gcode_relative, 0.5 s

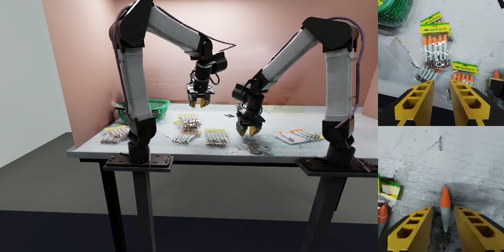R 261 -98 19, 26 6 -97, 24 -97 1, 37. L 245 124 153, 44 10 -89, 22 -97 0, 27. Camera -519 126 329, 94 4 -33, 5 -100 0

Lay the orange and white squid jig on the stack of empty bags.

T1 G91 G1 X0.0 Y0.6 Z0.2 A0.1 B-0.1 C0.1 S31.5
T2 G91 G1 X0.0 Y0.0 Z0.0 A0.0 B0.0 C0.0 S26.8
